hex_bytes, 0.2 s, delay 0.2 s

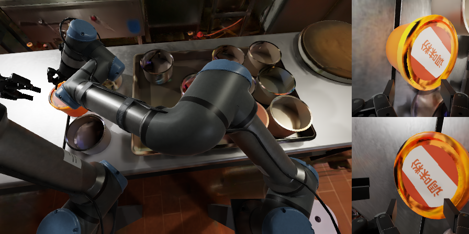R -463 596 423, -60 79 -12, 76 61 22, 62. L -584 598 395, 53 84 13, 81 -55 21, 61. Camera 766, 0 90 44, 100 0 0

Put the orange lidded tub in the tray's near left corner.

7E48198598008008004D17EA7B98468008008004BF
